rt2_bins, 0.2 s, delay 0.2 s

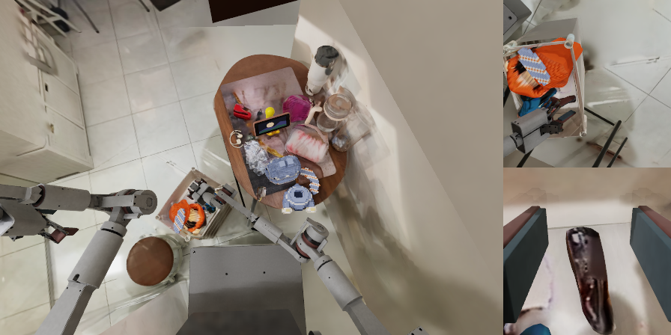R 519 239 -197, 39 48 -79, 77 -63 0, 43. L 335 471 286, -1 0 -100, 66 75 0, 78. Camera 284 -37 958, 27 -1 -96, -3 -100 0

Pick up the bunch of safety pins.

0 120 123 149 129 129 129 21 128 128 128 128 128 128 0
